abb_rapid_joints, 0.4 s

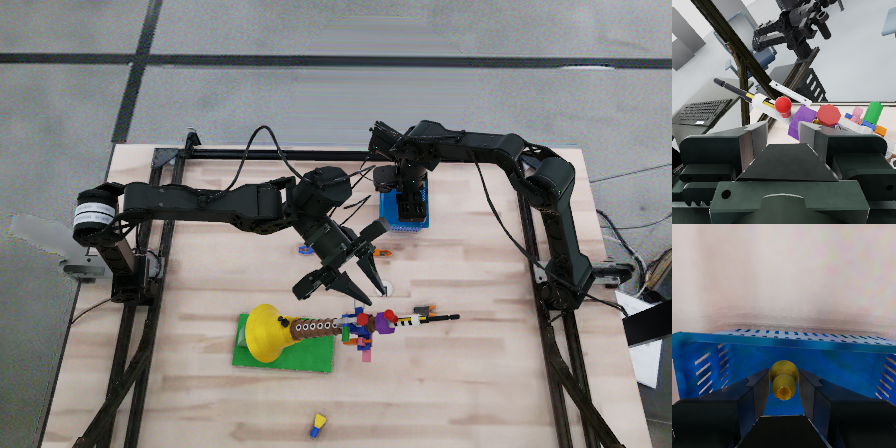R joints -37 125 89 -55 1 -38, 244 -138 18, 0 0 -100, -100 -1 0, 23. L joints 7 102 81 -6 51 -126, -77 -32 295, -71 -65 -27, -47 72 -52, 26. Camera -296 25 1045, 42 0 -91, 1 -100 0
T_ROB_R: MoveAbsJ [-36.7,124.7,88.7,-54.5,0.7,-37.6], vmax, fine, tool0;
T_ROB_R: g_MoveTo 23.3;
T_ROB_L: MoveAbsJ [7.3,101.7,81.0,-6.2,51.3,-126.5], vmax, fine, tool0;
T_ROB_L: g_MoveTo 26.2;

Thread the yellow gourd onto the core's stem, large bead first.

T_ROB_R: MoveAbsJ [-36.7,122.4,93.2,-61.5,0.7,-37.6], vmax, fine, tool0;
T_ROB_R: g_MoveTo 0.0;
T_ROB_L: g_MoveTo 27.7;
